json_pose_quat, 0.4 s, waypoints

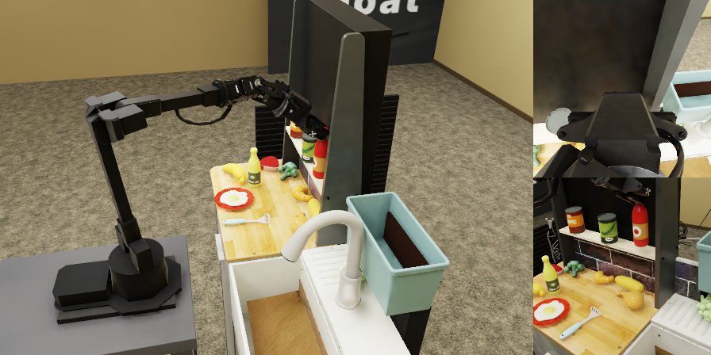R 381 105 256, 81 -8 -59, -9 -100 0, 16. Camera 126 -692 661, 15 84 -53, 98 -18 -1
{"arm": {"position": [0.381, 0.105, 0.256], "rotation": [0.021, 0.889, -0.042, 0.455], "gripper": 0.016}}

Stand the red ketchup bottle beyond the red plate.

{"arm": {"position": [0.319, 0.177, 0.219], "rotation": [-0.036, 0.888, 0.071, 0.452], "gripper": 0.000}}
